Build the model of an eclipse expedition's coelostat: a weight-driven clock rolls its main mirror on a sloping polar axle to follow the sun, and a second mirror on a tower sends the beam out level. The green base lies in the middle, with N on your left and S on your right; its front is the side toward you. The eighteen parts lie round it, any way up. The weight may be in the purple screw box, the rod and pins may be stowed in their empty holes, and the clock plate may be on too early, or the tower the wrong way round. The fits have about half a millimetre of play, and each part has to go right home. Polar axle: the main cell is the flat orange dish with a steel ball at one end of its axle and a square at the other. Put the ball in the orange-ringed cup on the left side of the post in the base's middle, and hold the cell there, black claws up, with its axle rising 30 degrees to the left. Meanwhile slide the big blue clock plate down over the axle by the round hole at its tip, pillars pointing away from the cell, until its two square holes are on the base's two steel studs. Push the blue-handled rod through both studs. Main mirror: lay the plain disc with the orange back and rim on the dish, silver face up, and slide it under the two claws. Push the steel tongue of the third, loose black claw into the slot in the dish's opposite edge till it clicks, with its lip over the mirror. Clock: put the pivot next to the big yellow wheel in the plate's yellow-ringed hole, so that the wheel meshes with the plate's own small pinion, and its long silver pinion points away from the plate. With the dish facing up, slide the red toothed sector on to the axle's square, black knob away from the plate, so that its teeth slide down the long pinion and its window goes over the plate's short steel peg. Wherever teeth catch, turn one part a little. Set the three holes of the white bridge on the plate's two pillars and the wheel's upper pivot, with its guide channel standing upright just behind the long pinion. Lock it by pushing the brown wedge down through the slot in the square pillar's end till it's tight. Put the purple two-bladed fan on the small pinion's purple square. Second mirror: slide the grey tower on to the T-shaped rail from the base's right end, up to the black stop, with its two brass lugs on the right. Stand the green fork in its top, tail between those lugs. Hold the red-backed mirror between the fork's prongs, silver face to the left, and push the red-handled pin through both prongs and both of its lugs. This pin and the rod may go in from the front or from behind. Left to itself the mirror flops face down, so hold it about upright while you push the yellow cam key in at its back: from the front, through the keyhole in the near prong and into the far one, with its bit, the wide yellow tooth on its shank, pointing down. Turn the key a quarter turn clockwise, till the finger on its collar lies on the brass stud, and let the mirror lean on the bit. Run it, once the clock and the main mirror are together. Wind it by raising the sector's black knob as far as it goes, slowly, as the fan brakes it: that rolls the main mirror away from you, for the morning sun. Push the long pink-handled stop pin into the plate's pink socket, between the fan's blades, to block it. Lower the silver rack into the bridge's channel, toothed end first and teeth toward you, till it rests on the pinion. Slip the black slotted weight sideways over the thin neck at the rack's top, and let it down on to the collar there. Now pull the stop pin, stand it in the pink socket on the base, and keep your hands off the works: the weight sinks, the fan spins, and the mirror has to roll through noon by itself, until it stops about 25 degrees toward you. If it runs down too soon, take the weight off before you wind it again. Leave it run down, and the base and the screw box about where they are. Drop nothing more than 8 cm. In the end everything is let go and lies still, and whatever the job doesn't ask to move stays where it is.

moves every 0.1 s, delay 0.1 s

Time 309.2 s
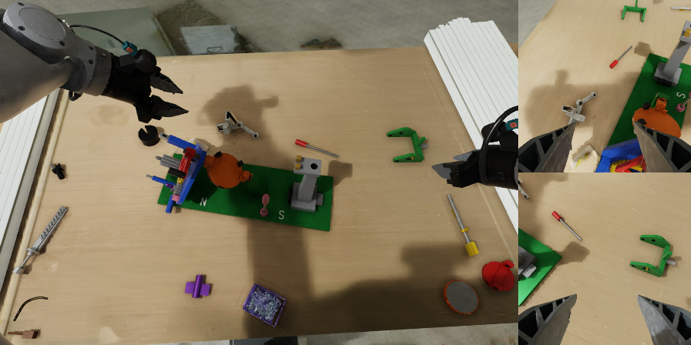C562 R589633324479582553593500538050e599533229 L464627359564572527535505406049e422546271

L516516551496470491500e505520519
L510524546492469492500e505523520
L507532536489470492500e506524519
L504540524485471493500e506525518
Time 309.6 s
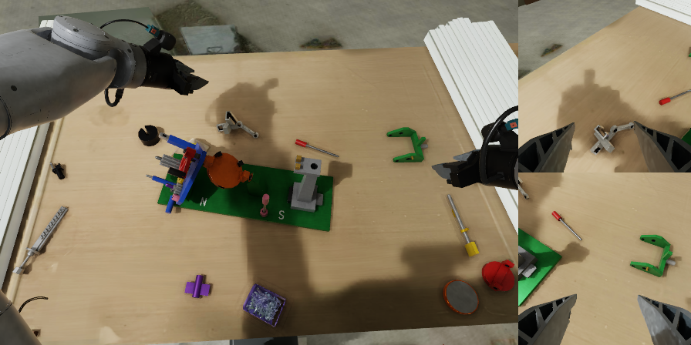C562 R589633324479582553593500538050e599533229 L469633379555567550573492432049e424554278

L503547511482474495500e506526517
L504548500480477497500e505525515
L506548489479481498500e505524513
L508544482480485498500e505522511
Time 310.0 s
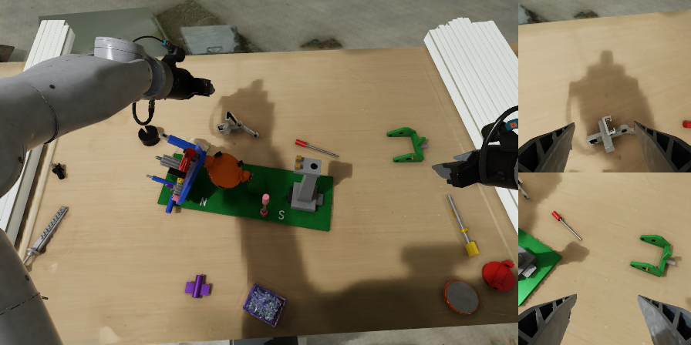C562 R589633324479582553593500538050e599533229 L469652383540578549591474468049e427564285

L509539478481488498500e504520509
L509531479484492499500e503517507
L508522483489495499500e503513505
L505513489493497500500e502507503
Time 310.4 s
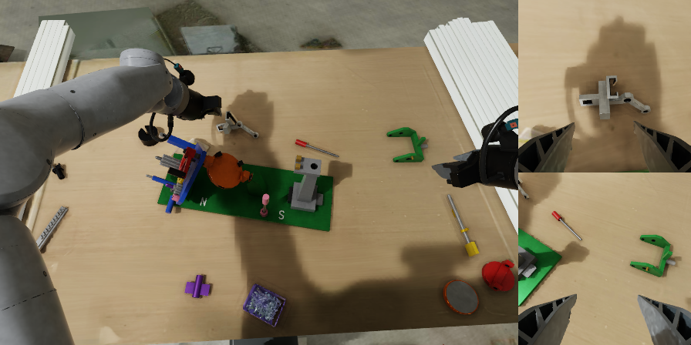C562 R589633324479582553593500538050e599533229 L472666375534588534594467491049e428571288

L502506495497499500500e501503501
hold
hold
hold
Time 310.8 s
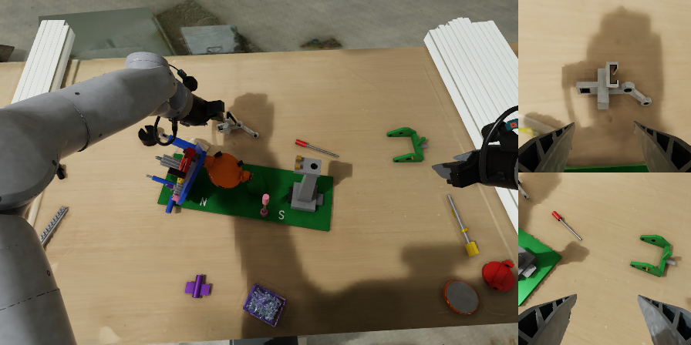C562 R589633324479582553593500538050e599533229 L473668373534589531594466494049e429573289

hold
L502505502500500500492
L504511504500500500492
L505514504500500500494
L505514504
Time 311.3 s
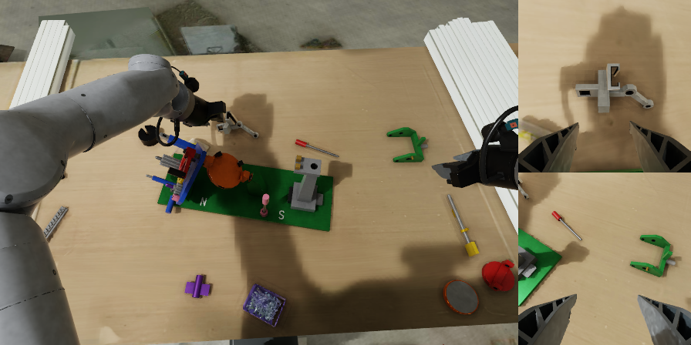C562 R589633324479582553593500538050e599533229 L473671374534589531594466494041e430575290

L505513505
L506513505
L506513504
L505511503
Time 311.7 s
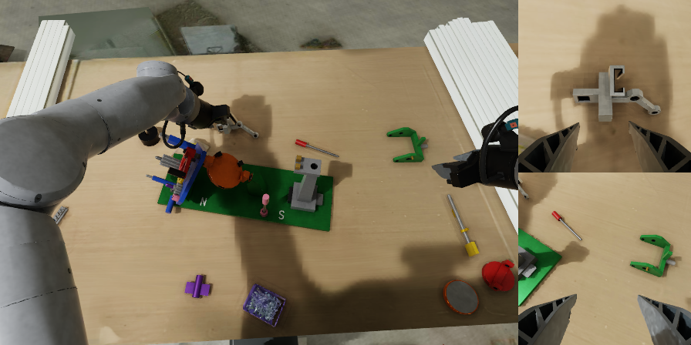C562 R589633324479582553593500538050e599533229 L475676376534589531594466494041e433579291

L505512504
L506512505
L505509502
L504509502
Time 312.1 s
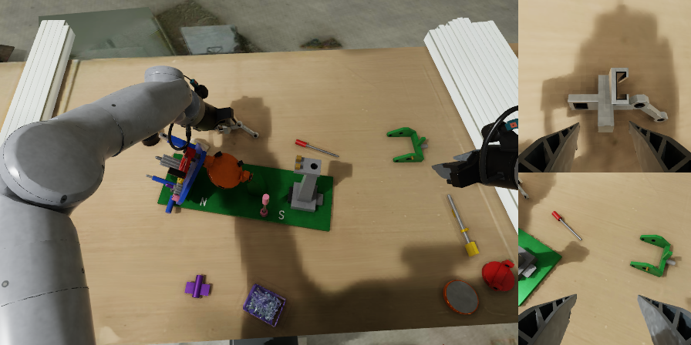C562 R589633324479582553593500538050e599533229 L477681377534589531594466494041e436584293

L504511504
L504509501500501501460
L502503499500501501460
L501499500500500500474e497503499
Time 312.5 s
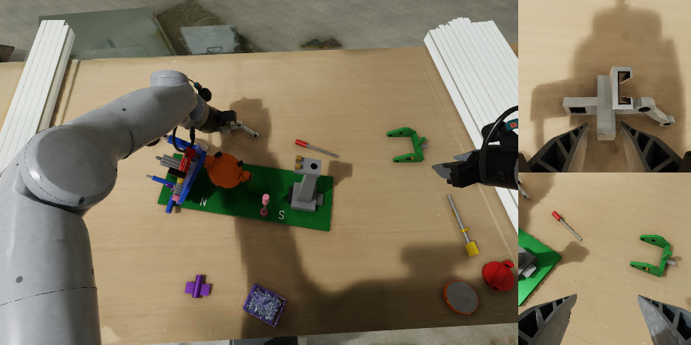C562 R589633324479582553593500538050e599533229 L478684378534589531594466493013e438587294

L500499501500500500487e497503499
L500500500500500499487
L499500500500500500487
L500488500
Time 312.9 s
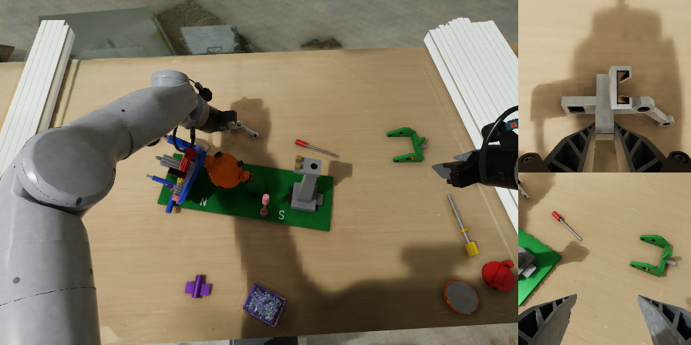C562 R589633324479582553593500538050e599533229 L478684378534589531594466493014e437587293

L500477500
L501468502
L500468502
L489466495504506501490
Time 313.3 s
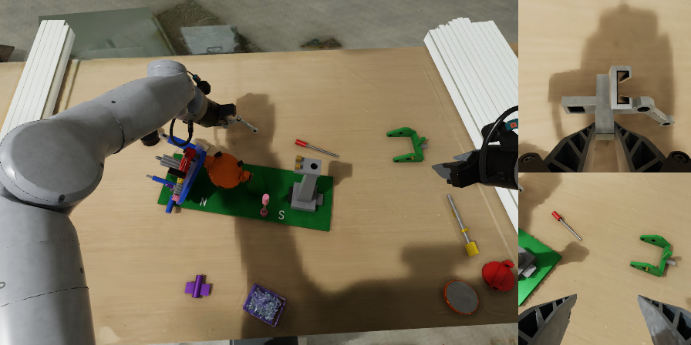C562 R589633324479582553593500538050e599533229 L478676378534589531594467493014e435582292

L476463490509511503490
L468461488511513504490
L469461486510513503490
L470462486510513503490
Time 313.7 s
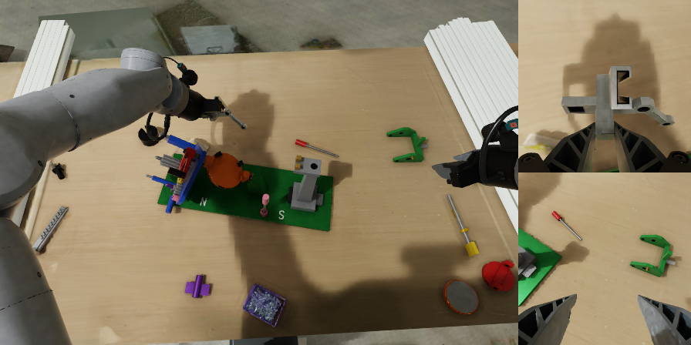C562 R589633324479582553593500538050e599533229 L470663374535587535593473474014e425570286

L469462486511513504490
L470462486511513504490
L470461486510513503490
L470461487510513503490
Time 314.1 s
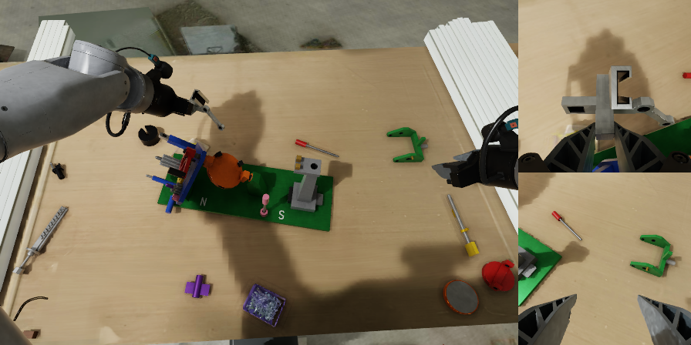C562 R589633324479582553593500538050e599533229 L458648368538583540586483452014e414561275

L470461488511512503490
L470461487511512503490
L470462486511513503490
L470462487511513503490
